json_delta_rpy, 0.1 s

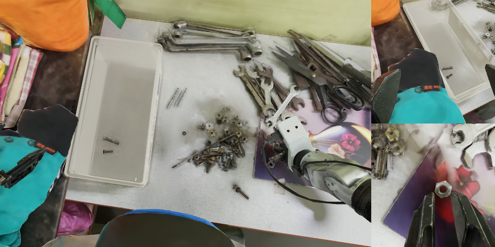R 255 -204 36, 38 24 -89, 53 -85 0, 15. L 158 279 263, 74 -33 -59, -37 -93 5, 82. Camera 98 -2 722, 26 4 -96, 14 -99 0

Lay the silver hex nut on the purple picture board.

{"right": {"position": {"x": -0.7, "y": -0.5, "z": -4.7}, "rotation": {"roll": -0.1, "pitch": 0.1, "yaw": 0.0}, "grip": 0.00}}
